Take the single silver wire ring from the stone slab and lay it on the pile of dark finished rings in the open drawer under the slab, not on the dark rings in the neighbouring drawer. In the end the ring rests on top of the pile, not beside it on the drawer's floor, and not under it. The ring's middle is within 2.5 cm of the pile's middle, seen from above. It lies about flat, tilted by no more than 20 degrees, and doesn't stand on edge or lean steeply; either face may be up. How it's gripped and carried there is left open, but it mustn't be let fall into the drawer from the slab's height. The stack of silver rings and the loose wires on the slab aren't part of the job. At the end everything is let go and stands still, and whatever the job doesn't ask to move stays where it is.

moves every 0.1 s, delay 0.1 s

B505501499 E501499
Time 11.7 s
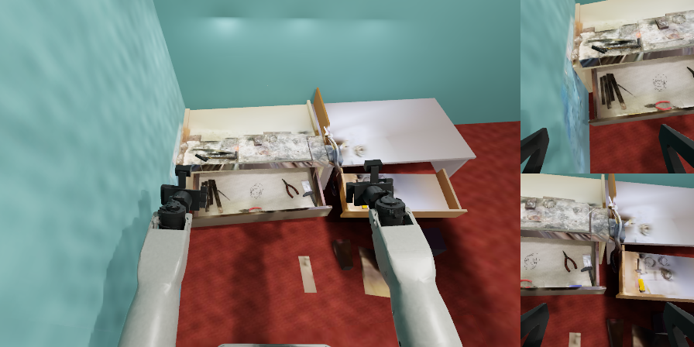C555 R586680365505559580599487503089e581654213 L443685362491561579599514500089e454653211 E500555

R498500501 B510502500
R498500501 B515503500
R498500500 B518503500
R498500500 B519504500
R498500500 B519504500
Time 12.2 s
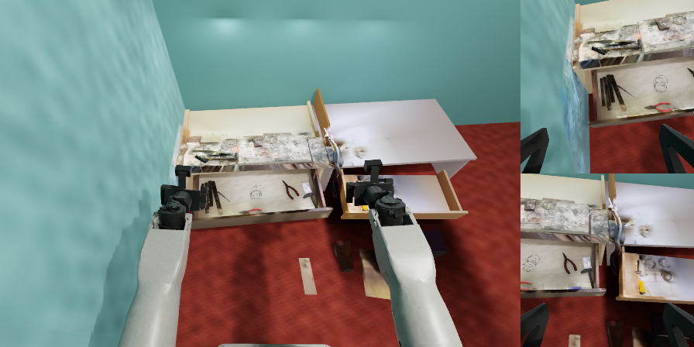C555 R586679365505559580599487503089e581654212 L443685362491561578599514500089e454653210 E500555

B519505500
B520505500
B520505500
B520505500
B520504500
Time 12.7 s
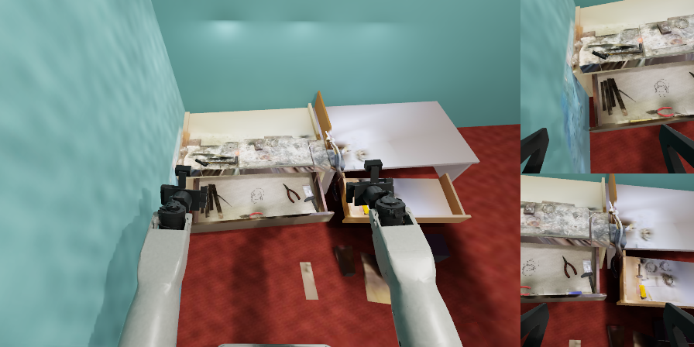C555 R586679365505559580599487503089e581654212 L443684362491561579599514500089e454653210 E500555

B519504500
B519504500
B519505500
B519505500
B520505500
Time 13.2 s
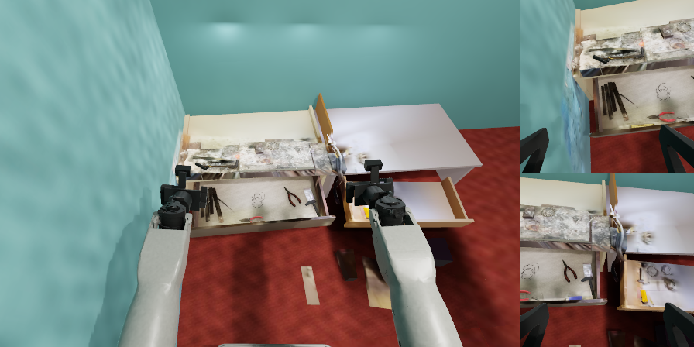C555 R586680365505559580599487503089e581654212 L443684362491561579599514500089e454653210 E500555

B520505500
B520504500
B520504500
B520504500
B519505500
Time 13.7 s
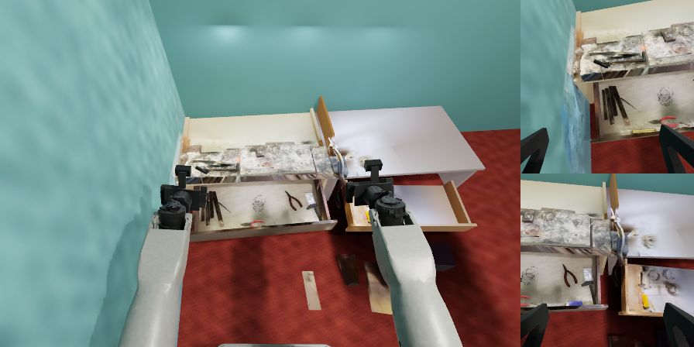C555 R586679365505559580599487503089e581654212 L443684362491561579599514500089e454653210 E500555

B519505500
B519505500
B519505500
B520504500
B520504500
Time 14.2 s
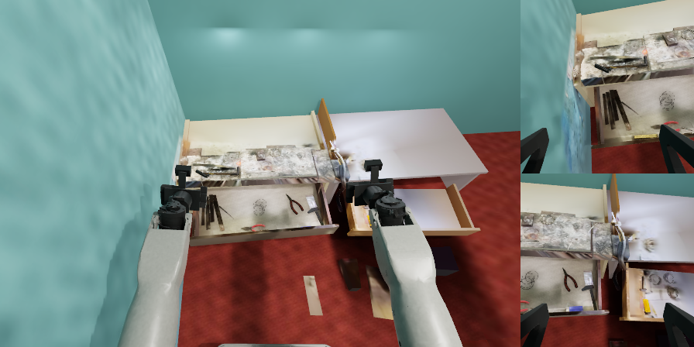C555 R586679365505559580599487503089e581654212 L443684362491561579599514500089e454653210 E500555

B520504500
B520505500
B519505500
B519505500
B519505500
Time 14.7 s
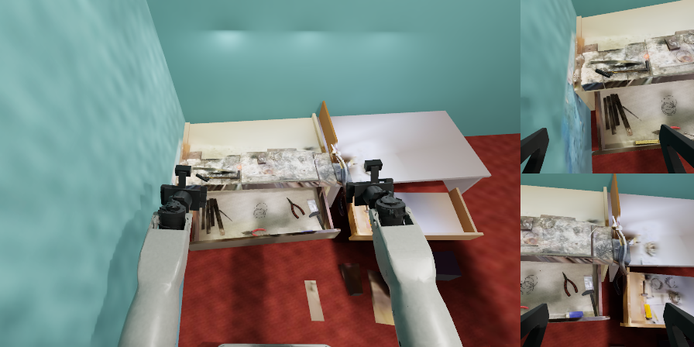C555 R586679365505559580599487503089e581654212 L443684362491561579599514500089e454653210 E500555

B520505500
B520504500
B520504500
B520504500
B519505500
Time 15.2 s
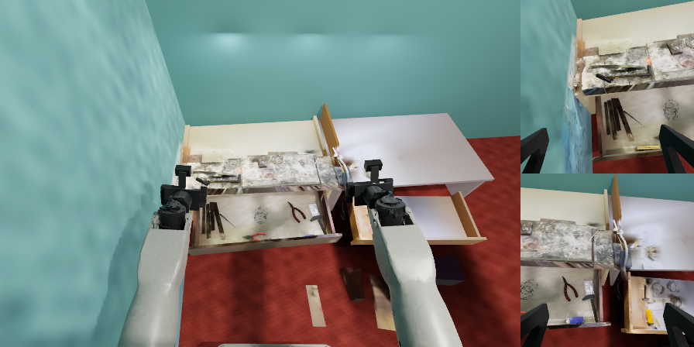C555 R586679365505559580599487503089e581654212 L443684362491561579599514500089e454653210 E500555

B519505500
B519505500
B520505500
B520504500
B520504500
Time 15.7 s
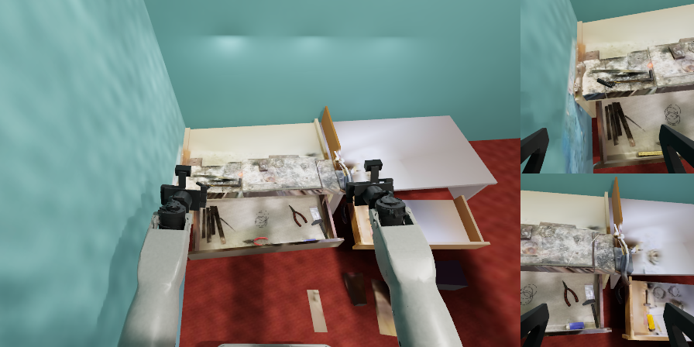C555 R586679365505559580599487503089e581654212 L443684362491561579599514500089e454653210 E500555

B520504500
B519505500
B519505500
B519505500
B520505500
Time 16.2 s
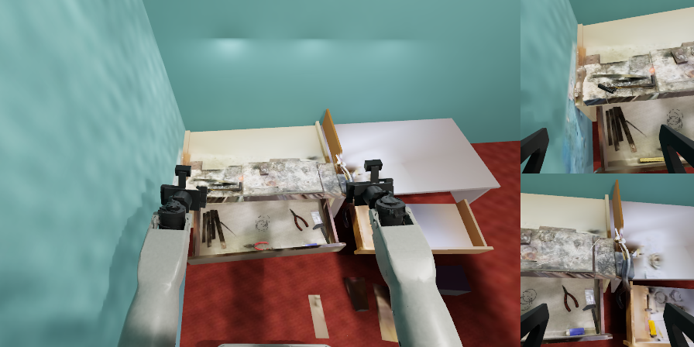C555 R586679365505559580599487503089e581654212 L443684362491561579599514500089e454653210 E500555

B520505500
B520505500
B520504500
B519504500
B519504500
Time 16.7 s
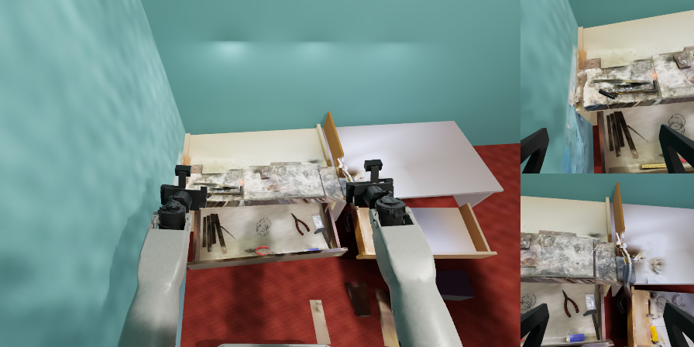C555 R586679365505559580599487503089e581654212 L443684362491561579599514500089e454653210 E500555

B519505500
B519505500
B520505500
B520505500
B520504500
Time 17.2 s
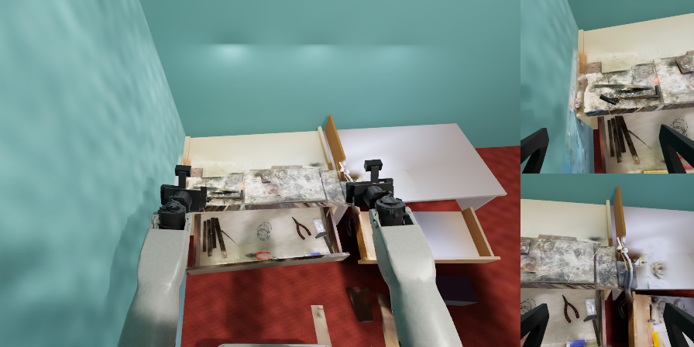C555 R586679365505559580599487503089e581654212 L443684362491561579599514500089e454653210 E500555

B520504500
B520504500
B519505500
B519505500
B519505500
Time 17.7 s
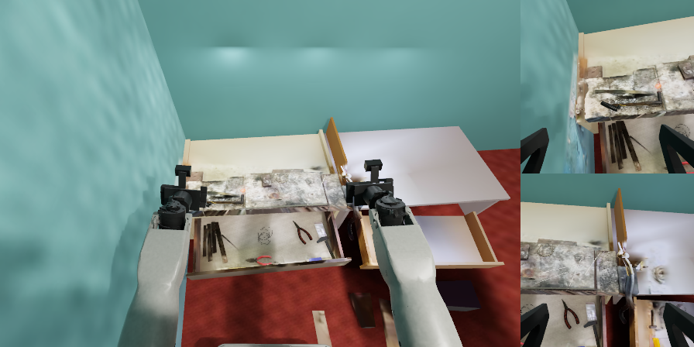C555 R586679365505559580599487503089e581654212 L443684362491561579599514500089e454653210 E500555

B520505500
B520505500
B520504500
B520504500
B519504500
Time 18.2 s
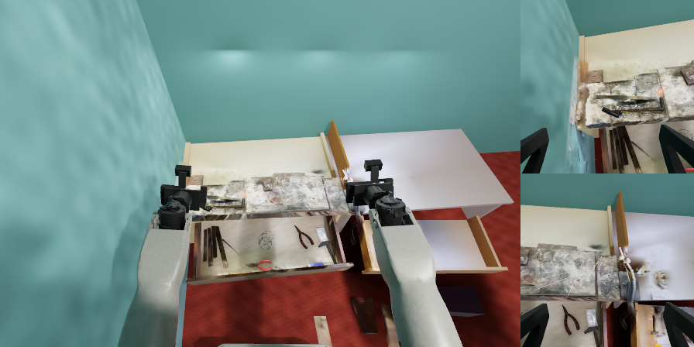C555 R586679365505559580599487503089e581654212 L443684362491561579599514500089e454653210 E500555

B519505500
B519505500
B519505500
B520505500
B520504500
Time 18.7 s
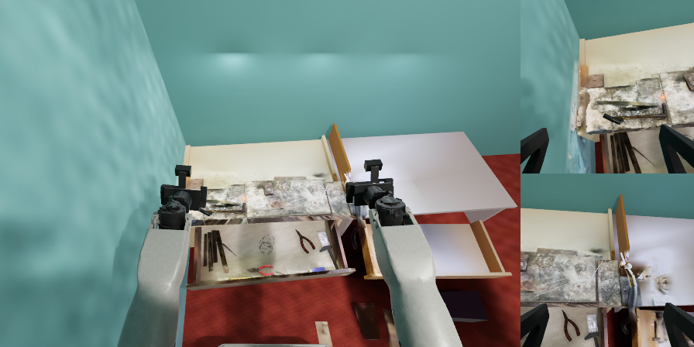C555 R586679365505559580599487503089e581654212 L443684362491561579599514500089e454653210 E500555

B520504500
B520504500
B519505500
B519505500
B519505500
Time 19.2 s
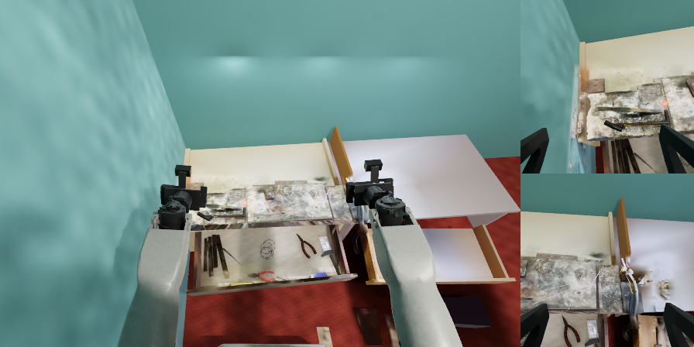C555 R586679365505559580599487503089e581654212 L443684362491561579599514500089e454653210 E500555

B520505500
B520505500
B520505500
B520504500
B520504500
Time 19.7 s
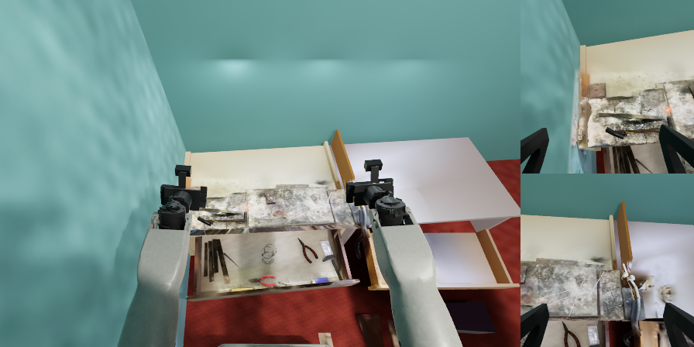C555 R586679365505559580599487503089e581654212 L443684362491561579599514500089e454653210 E500555

B519504500
B519505500
B519505500
B519505500
B520505500
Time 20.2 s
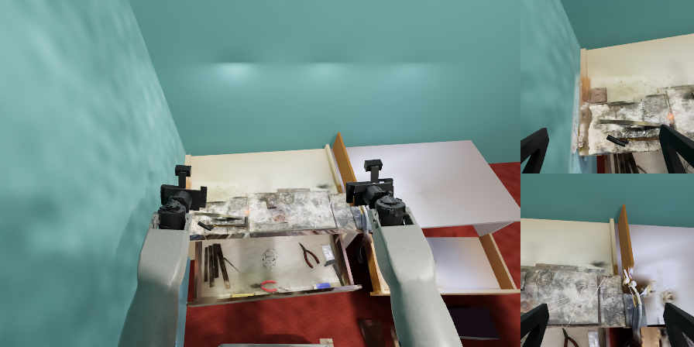C555 R586679365505559580599487503089e581654212 L443684362491561579599514500089e454653210 E500555

B520504500
B520504500
B520504500
B519505500
B519505500
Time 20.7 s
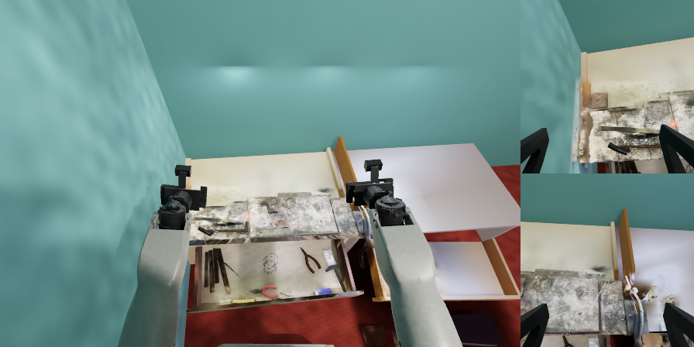C555 R586679365505559580599487503089e581654212 L443684362491561579599514500089e454653210 E500555

B519505500
B520505500
B520505500
B520504500
B520504500
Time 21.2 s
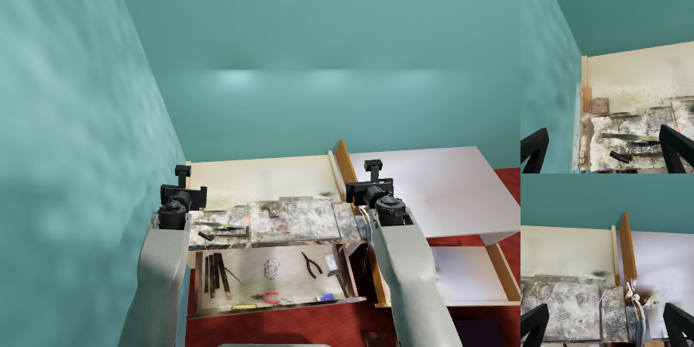C555 R586679365505559580599487503089e581654212 L443684362491561579599514500089e454653210 E500555

B520504500
B519505500
B519505500
B519505500
B520505500
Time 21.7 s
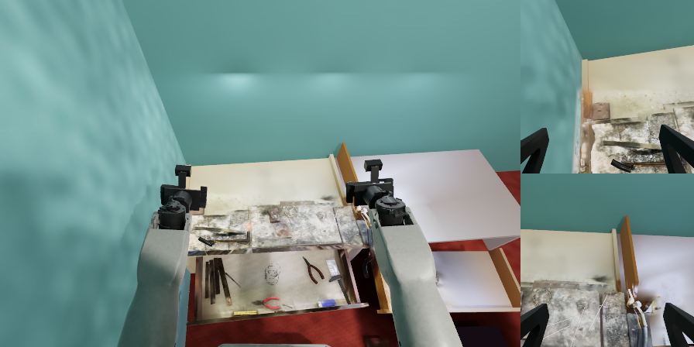C555 R586679365505559580599487503089e581654212 L443684362491561579599514500089e454653210 E500555

B515504500
B510503500
B505502500
hold
hold
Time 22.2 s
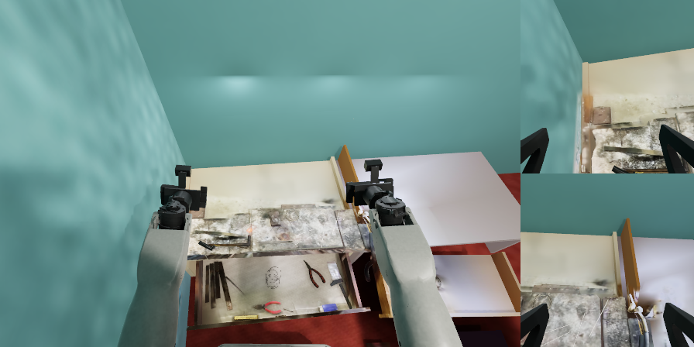C555 R586679365505559580599487503089e581655212 L443684362491561579599514500089e454654210 E500555

hold
R500508500e500507500 L500507500e500507500
R500514500e500514500 L500515500e500514500
R500520500e500520500 L500521500e500520500
R499523500e500522500 L500523500e500522500
R500523500e500523500 L500523500e500523500
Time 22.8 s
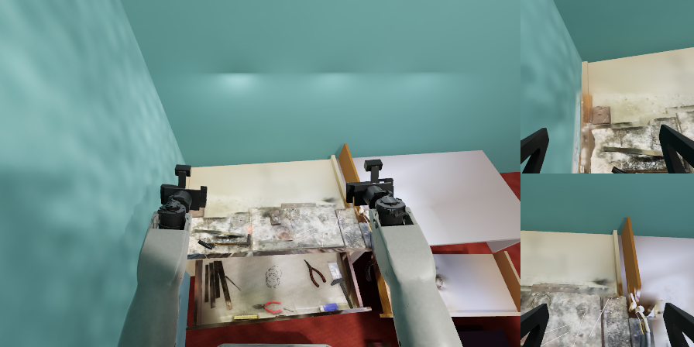C555 R586679365505559580599487503089e581654212 L443684362491561579599514500089e454654210 E500555

R500523500e500523500 L499523500e500523500
R500523500e500523500 L500523500e500523500
R500523500e500522500 L500523500e500522500
R500523500e500522500 L500523500e500522500
R500523500e500522500 L500523499e500522500
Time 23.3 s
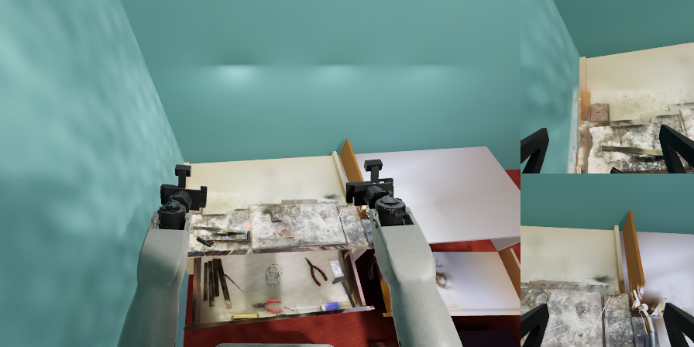C555 R586679365505559580599487503089e581654212 L443684362491561579599514500089e454654210 E500555

R500523500e500523500 L500523500e500523500
R500523500e500523500 L500523500e500523500
R501523500e500523500 L500523500e500523500
R501523500e500523500 L500523500e500523500
R500523500e500522500 L500523500e500522500
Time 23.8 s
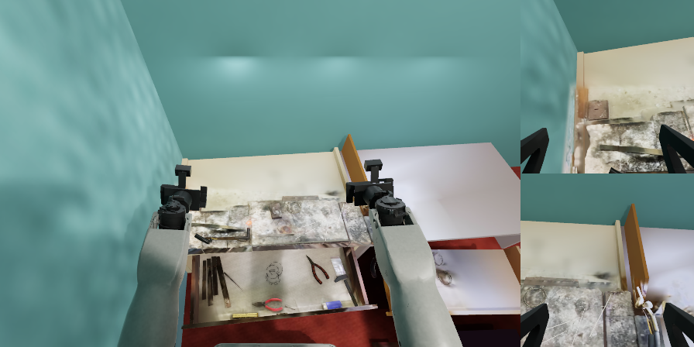C555 R586679365505559580599487503089e581654212 L443684362491561579599514500089e454653210 E500555

R500523500e500522500 L500522500e500522500
R500523500e500522500 L500522500e500522500
R500523500e500523500 L500523500e500523500
R500523500e500523500 L500523500e500523500
R500523500e500523500 L500523500e500523500
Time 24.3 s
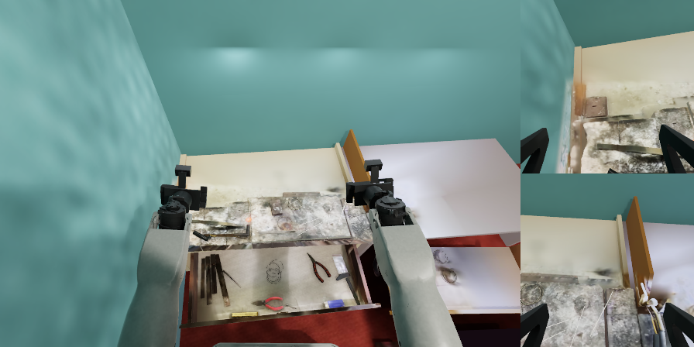C555 R586679365505559580599487503089e581654212 L443684362491561579599514500089e454653210 E500555

R500523500e500523500 L501523500e500523500
R500523500e500523500 L501522500e500523500
R500523500e500522500 L500522500e500522500
R500522500e500522500 L500523500e500522500
R500522500e500522500 L500523500e500522500
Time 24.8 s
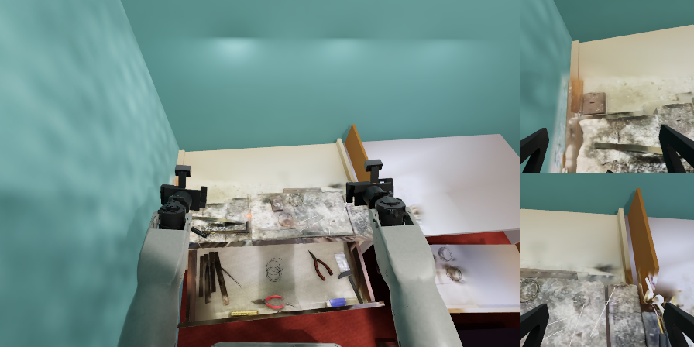C555 R586679365505559580599487503089e581654212 L443684362491561579599514500089e454654210 E500555

R500523500e500523500 L500522500e500523500
R500523500e500523500 L500523500e500523500
R500523500e500523500 L500523500e500523500
R500522500e500522500 L500522500e500522500
R500522500e500522500 L500522500e500522500
